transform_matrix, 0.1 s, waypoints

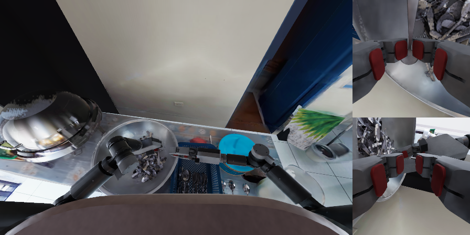R 363 29 230, 21 96 -19, -9 21 97, 31. L 434 119 121, 36 -25 -90, -15 94 -32, 9. Base. Head 0 50. Camera 78 0 888, 63 0 -77, 0 -100 0
right matrix: -0.974 -0.089 0.207 0.363 0.185 0.210 0.960 0.029 -0.129 0.974 -0.188 0.230; gripper: 0.031
left matrix: -0.920 -0.146 0.364 0.434 -0.246 0.937 -0.248 0.119 -0.305 -0.318 -0.898 0.121; gripper: 0.009
base: 0.000 0.000 0.000
head: 0.000 0.878

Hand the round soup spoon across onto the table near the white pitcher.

right matrix: -0.975 -0.093 0.202 0.363 0.178 0.217 0.960 0.029 -0.133 0.972 -0.195 0.230; gripper: 0.030
left matrix: -0.896 -0.227 0.380 0.444 -0.316 0.930 -0.188 0.129 -0.311 -0.288 -0.906 0.161; gripper: 0.008
